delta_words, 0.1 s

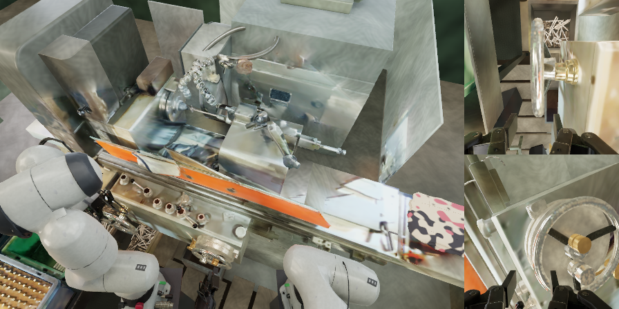R -100 1186 217, 15 29 94, -45 87 -19, 44. L -572 1111 454, 13 99 -3, 36 -2 93, 48. Camera 1169, -1 82 57, 100 2 0

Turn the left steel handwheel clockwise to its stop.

done
